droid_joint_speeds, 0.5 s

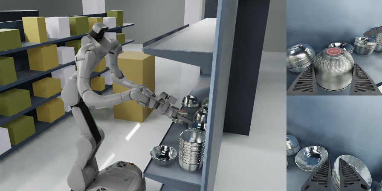R joints -35 -37 -25 -107 33 -42 -4, 712 -138 165, 82 30 -48, 43 -89 17, 24. L joints 67 24 16 -108 -21 12 2, 589 103 86, 89 -34 -31, -33 -94 6, 118. Base. Camera 944 -1667 898, -32 88 -34, 94 34 0

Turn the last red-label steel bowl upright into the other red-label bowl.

[-0.57, 0.27, 0.83, -0.28, 0.77, -0.06, 0.04, 0.68, 0.11, -0.26, -0.33, -0.35, -0.71, 0.33, -0.07, 0.20, 0.000, 0.000, 0.002]
